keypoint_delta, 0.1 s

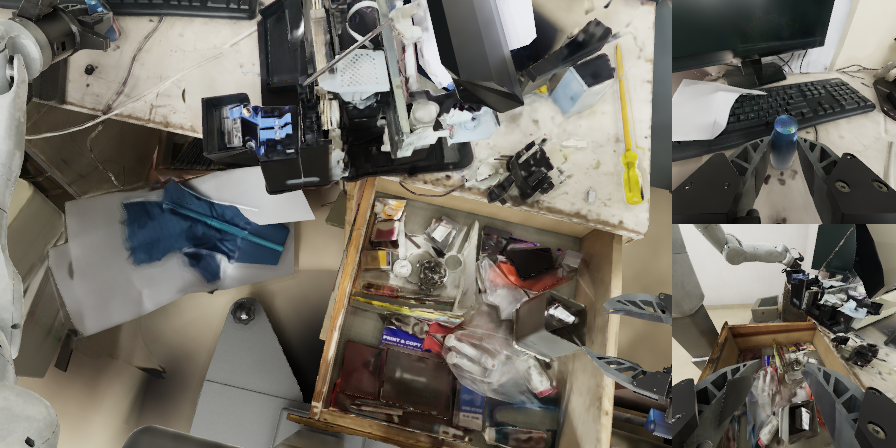R 317 651 82, -79 47 39, 43 -1 90, 55. L -381 726 594, 27 56 78, 94 1 -33, 25. Camera 786, 0 95 31, 100 0 0

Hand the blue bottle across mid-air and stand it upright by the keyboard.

R500500500499499496503499504 L500503499477502506523502491
